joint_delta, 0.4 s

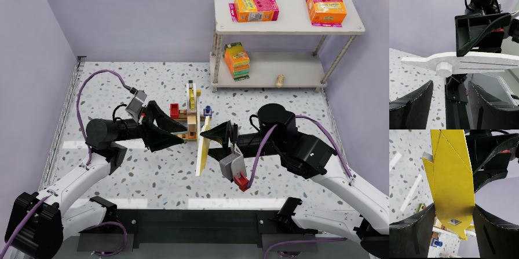R joints 52 55 65 -32 -36 -73, 139 -17 344, 1 95 -30, 51 25 82, 50. L joints -24 61 33 60 62 -51, 169 51 337, 0 -97 24, -92 10 39, 50. Camera -170 15 961, 49 0 -87, 0 -100 1

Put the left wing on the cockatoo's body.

R505493514519495497459 L500500500500500500499
